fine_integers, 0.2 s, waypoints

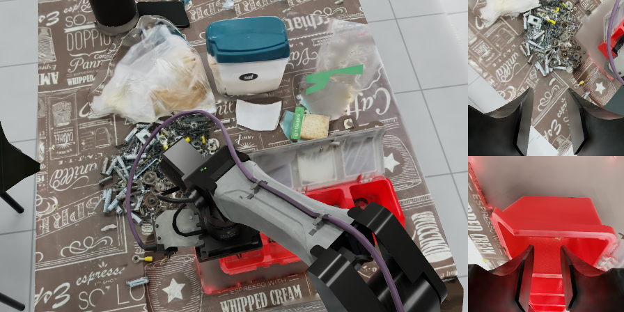R 264 -1 39, -2 0 -100, 97 24 -2, 31. L 312 309 237, 58 -57 -58, -56 -80 22, 38. Camera -1 -1 868, 45 3 -89, 1 -100 -2
26430,-91,3877,-19297,-24549,205,3077,31241,30929,23722,23697,-6035,10891,3782

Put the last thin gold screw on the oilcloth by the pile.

26941,-270,2386,-19714,-24575,552,3026,31238,30925,23712,23695,-6033,10884,3826
